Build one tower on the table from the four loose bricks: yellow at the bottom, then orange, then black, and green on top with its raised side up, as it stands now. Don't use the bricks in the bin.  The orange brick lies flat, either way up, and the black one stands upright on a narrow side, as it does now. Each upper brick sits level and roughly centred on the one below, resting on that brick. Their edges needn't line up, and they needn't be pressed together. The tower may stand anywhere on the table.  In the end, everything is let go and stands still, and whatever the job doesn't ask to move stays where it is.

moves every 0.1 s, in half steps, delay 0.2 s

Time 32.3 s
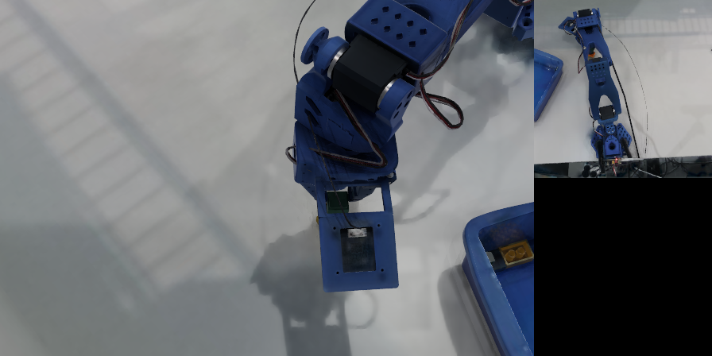C564 R513626307499600502400500497020

R500498500500500500491
R500498500500500500494
hold
hold
hold
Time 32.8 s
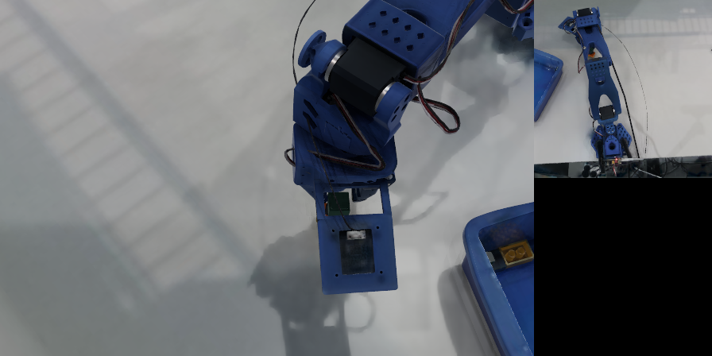C564 R513626307500600503400500497018

R494492503498500500508
R486486504496500503508
R488472502493500505506
R492460501491500507500
R502454512493500507500
R511452523495500505500
R514470526502500500500
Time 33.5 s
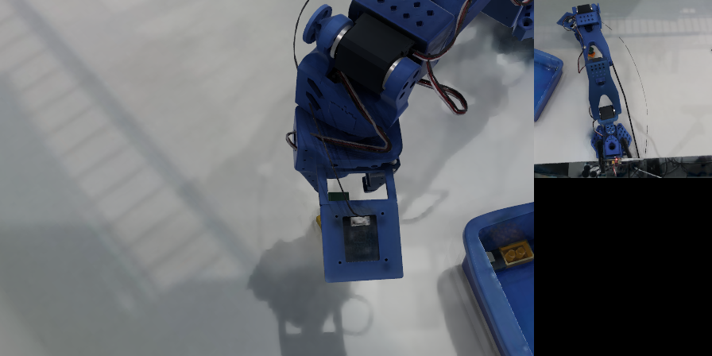C564 R513620307497600499400497497026

R509484519502500498500
R506492515
R506490513
R504492514502502498500
R504492514
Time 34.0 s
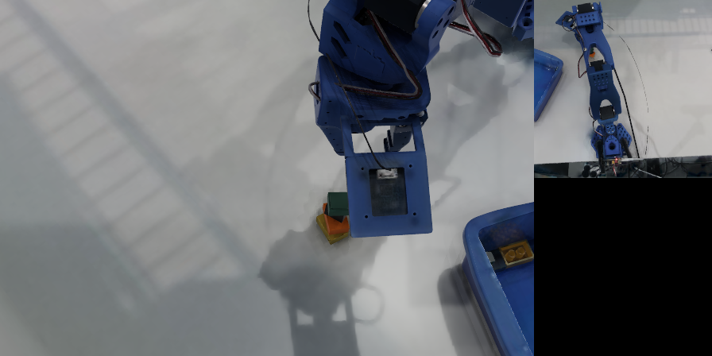C564 R516615311497600499400497497026

R504492514
R501494510
R497496505
R496498503
R494498501
